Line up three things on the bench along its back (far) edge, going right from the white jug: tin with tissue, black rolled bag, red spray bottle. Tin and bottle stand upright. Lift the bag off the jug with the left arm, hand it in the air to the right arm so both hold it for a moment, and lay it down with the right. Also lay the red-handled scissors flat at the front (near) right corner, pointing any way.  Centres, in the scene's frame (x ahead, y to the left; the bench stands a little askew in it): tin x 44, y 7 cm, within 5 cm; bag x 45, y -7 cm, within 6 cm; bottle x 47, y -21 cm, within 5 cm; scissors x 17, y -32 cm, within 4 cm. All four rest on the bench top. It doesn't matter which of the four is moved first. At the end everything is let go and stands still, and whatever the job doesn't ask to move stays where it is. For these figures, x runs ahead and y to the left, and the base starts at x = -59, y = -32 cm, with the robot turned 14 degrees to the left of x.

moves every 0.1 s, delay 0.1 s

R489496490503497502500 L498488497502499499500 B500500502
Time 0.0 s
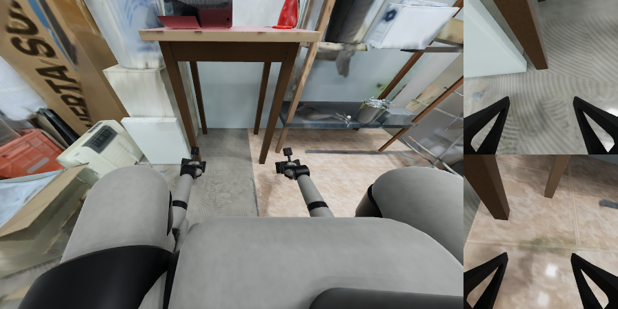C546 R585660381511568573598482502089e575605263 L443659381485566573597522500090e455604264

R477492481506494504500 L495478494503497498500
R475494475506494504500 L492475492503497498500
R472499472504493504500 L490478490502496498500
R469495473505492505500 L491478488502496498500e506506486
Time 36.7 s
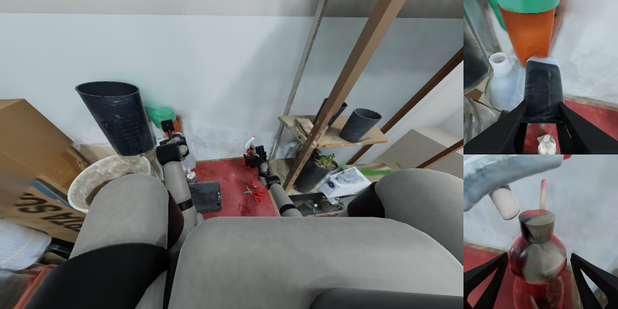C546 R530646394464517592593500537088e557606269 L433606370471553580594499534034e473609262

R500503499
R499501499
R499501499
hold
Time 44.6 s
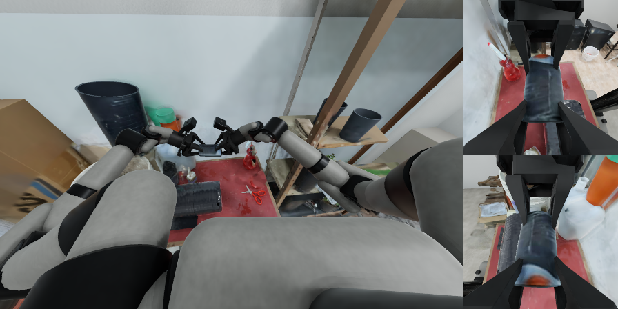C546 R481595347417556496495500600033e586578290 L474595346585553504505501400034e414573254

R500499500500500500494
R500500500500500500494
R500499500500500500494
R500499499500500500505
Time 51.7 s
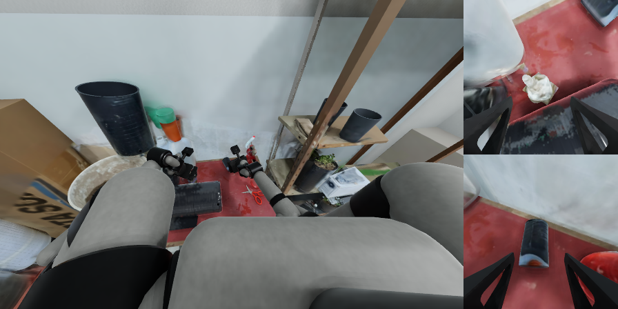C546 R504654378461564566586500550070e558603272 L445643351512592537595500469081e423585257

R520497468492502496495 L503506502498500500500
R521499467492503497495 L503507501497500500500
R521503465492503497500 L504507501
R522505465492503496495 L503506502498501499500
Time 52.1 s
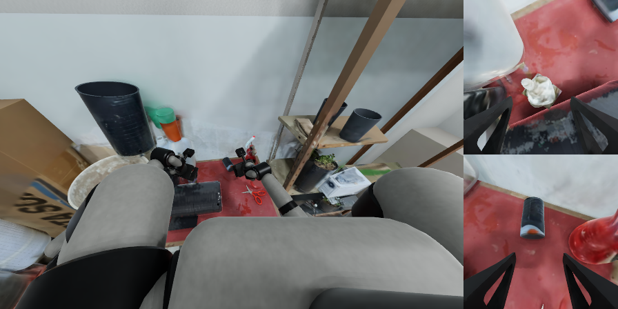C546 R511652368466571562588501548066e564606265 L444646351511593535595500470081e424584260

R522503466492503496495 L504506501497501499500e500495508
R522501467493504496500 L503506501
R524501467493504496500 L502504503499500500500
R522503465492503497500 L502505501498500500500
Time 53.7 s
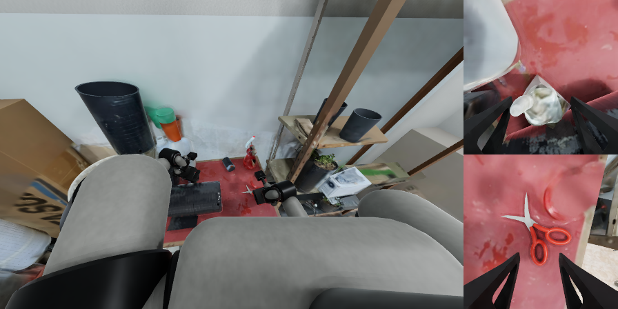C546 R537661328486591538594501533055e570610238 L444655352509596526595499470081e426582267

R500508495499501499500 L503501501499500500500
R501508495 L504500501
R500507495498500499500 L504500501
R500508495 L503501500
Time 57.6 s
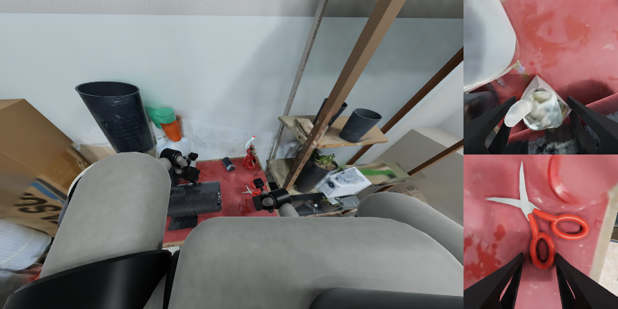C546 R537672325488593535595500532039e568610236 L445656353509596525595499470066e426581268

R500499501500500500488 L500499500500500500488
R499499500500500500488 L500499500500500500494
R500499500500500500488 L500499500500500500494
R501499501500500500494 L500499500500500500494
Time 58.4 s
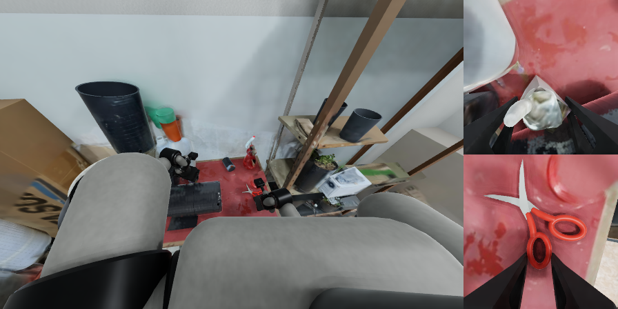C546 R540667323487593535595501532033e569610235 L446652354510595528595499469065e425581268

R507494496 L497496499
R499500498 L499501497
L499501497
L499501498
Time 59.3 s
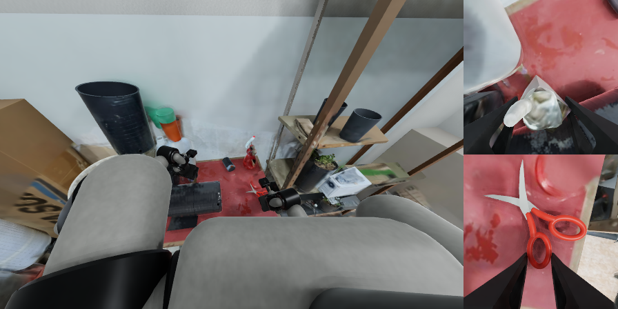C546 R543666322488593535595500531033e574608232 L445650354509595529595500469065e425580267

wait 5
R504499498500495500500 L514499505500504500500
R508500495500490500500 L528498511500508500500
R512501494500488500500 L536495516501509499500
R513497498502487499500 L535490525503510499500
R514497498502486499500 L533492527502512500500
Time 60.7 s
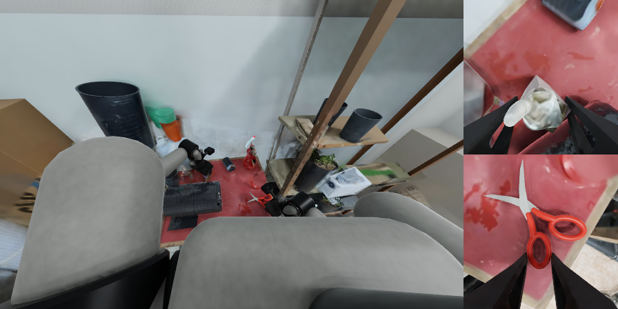C546 R549667315475593528578502563033e597596234 L464654365518596521581498441065e432573283

R520498494501482498500 L505488548504518499500
R513497498501489499500 L507489532503512500500
R512497499502490499500 L508492525502510500500
R510497500502489500500 L510495525501512499500
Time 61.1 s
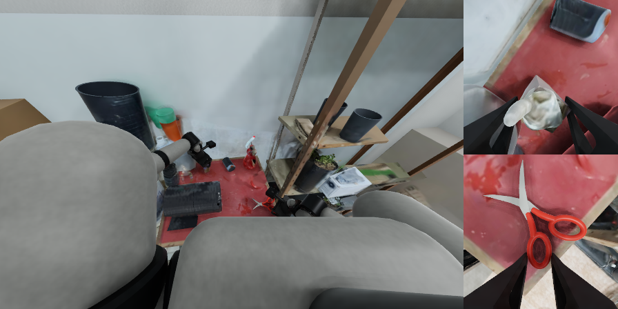C546 R554666312471593523565502576033e609585238 L464652377522596519569499428065e439566293

R513498498501489499500e519473513 L506496526501512499500
R510499500501493499500e514479513 L508492520502508499500
R509502503501496499500 L510495516502506499500
R507506502501497500500 L507498515502506499500
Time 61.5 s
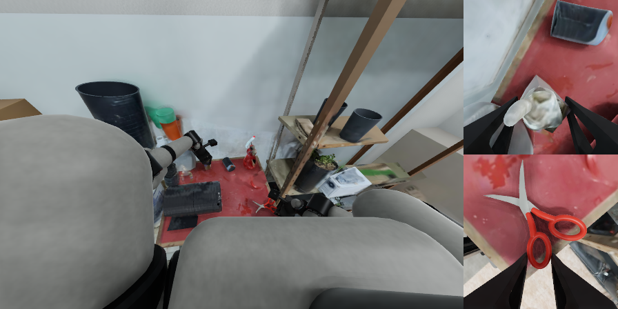C546 R557666312469593521556500583033e614579241 L464653383523596516560499420065e445564298

R504506501501497500500 L506499515502506499500
R504505501501497499500 L507498513502505499500
R503503501e503492508 L509496511501504499500
R503503503e503493509 L509497508501503499500
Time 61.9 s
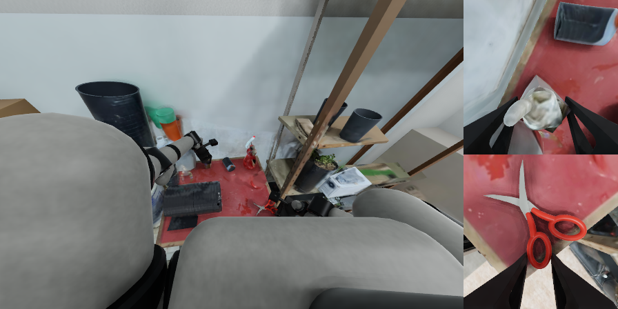C546 R558669310468593520553500585033e614578241 L463655386524596516556499417065e449564301

R505504506 L508499507
R504505506 L507501506
R501503505 L506500504
R499501504 L506498503
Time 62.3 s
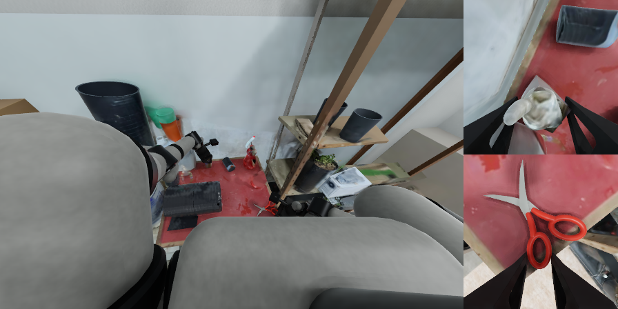C546 R559672310469593519553500585033e614577243 L463656388524596516555500417065e452564302

R501499505 L506497502
R502499504 L506497503
R502499504 L505497503
R502499504 L506497503
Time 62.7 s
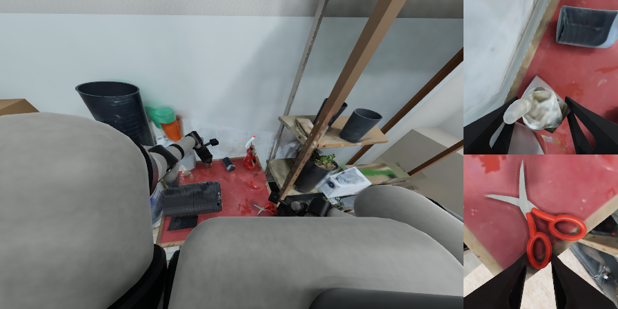C546 R558672311468593520553500585033e614578243 L463656388524596516555500417065e453564302

R502499503 L505497502
R501499502 L502498501
hold
hold
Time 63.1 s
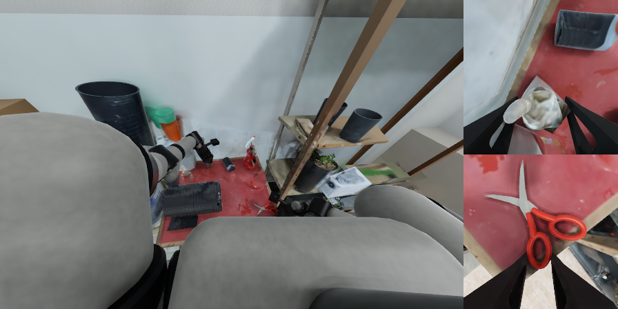C546 R559672311469593520553500585033e614578243 L465656388525596516555500416065e453564302

R500499500500499500519 L500499501500500500526
R500499500500499500519 L500499500500500500526
R500499500500500500514 L501499500500500500517
hold
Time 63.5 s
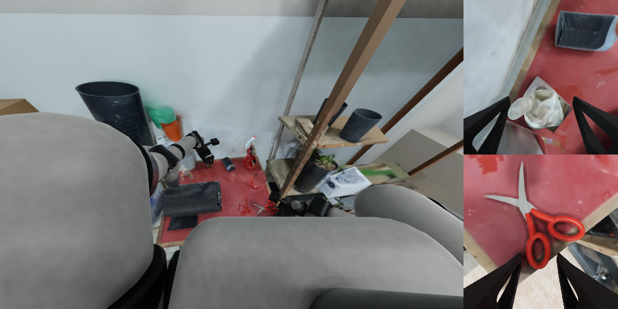C546 R559671312468593520552499585050e614578243 L465656389525595516555500416089e453564302

hold
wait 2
R499487500 L498485498
R497475502 L497470498
R496469507502500503500 L491459498503499498500
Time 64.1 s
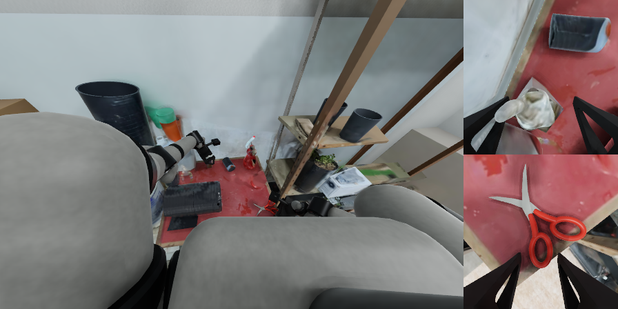C546 R557667311467592519552501585051e615575244 L468652386527595514553497415089e448562300

R498471512504500505500 L487457496505498497500
R498478513505499506500e510477510 L490470486506498494500
R494487507504499506500e507481510 L492481483506499493500
R498491507503500505500 L493492481504499493500
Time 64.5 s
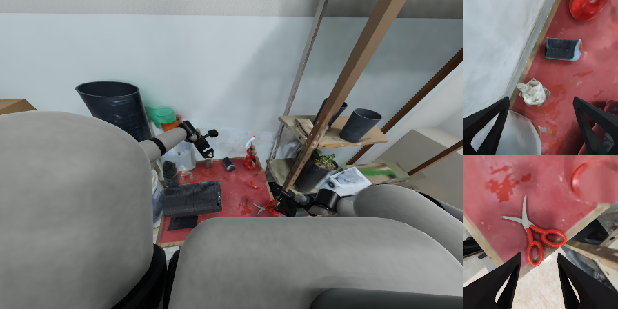C546 R555659315459588524552501586051e619569246 L468636384536590523554500416089e435558293

R502493507502501502500 L493498488502499496500
R501495505502500502500 L497495492503499497500
R500494506502500502500 L501491494504499496500
R500494507502500502500 L500491494504500495500
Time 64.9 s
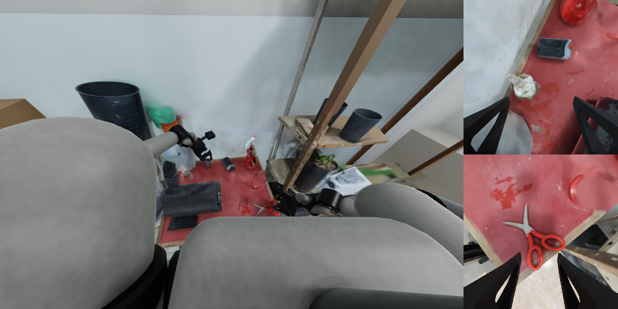C546 R555656317456586527552500585051e620566248 L468635379542587526554499416089e428558287

R499495504501500502500e502490507 L495494496503499497500
R500495505502500502500e502489508 L495494496503499497500
R501494506502500502500 L499492497503499497500
R501495507 L497492497503499497500
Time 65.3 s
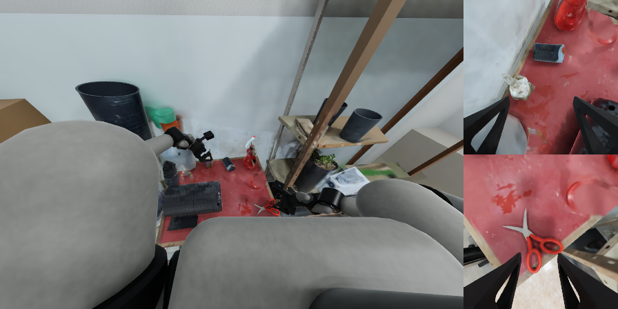C546 R554655318453584527552501586051e620564249 L468634377545585528554499416089e425557284

R501496505501501502500 L497493498502499497500
R501496504 L496496500
R501497503 L497497501
L498497502
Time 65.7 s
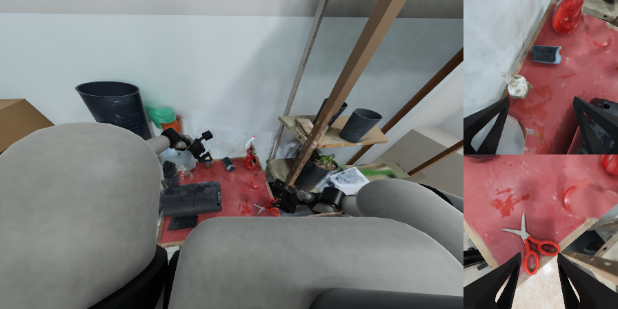C546 R554654319452583529552501585051e620563250 L468632375548583529554499416089e423557282

L498497503
L498497503
L498497503
L498498502
L498499501
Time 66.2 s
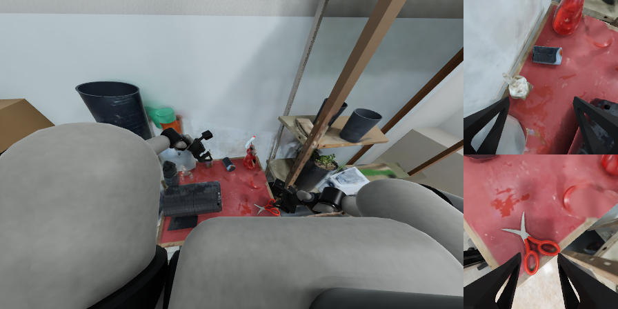C546 R554654320452583529552501585051e620563250 L467632376548583530554499416089e423557282

hold
hold
hold
hold
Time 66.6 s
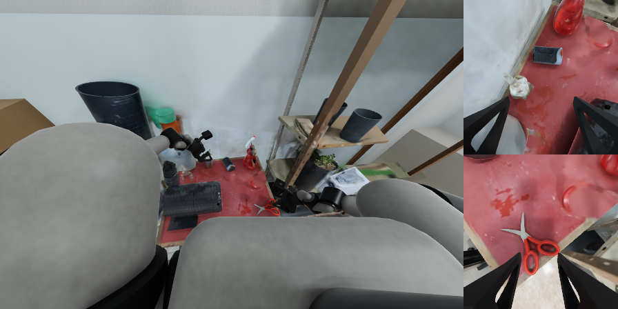C546 R554654320452583529552501585051e620563250 L467632376548582530555499416089e423557282

hold
hold
hold
hold
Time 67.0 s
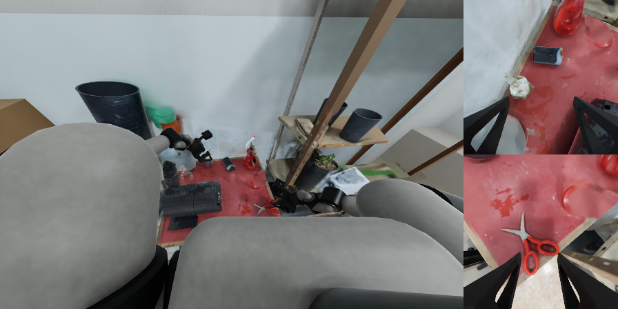C546 R554654320452583529552501585051e620563250 L467632376548582530555499416089e423557282

hold
hold
hold
hold
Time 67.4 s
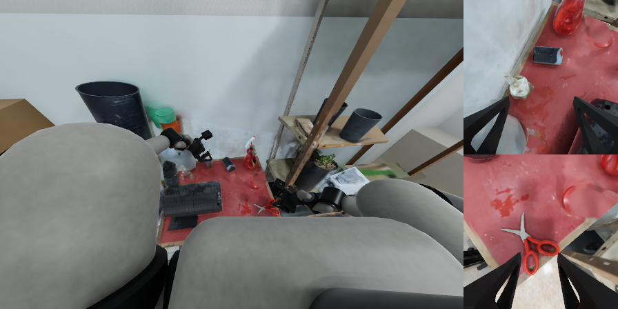C546 R554654320452583529552501585051e620563250 L467632376548582530555499416089e423557282

done
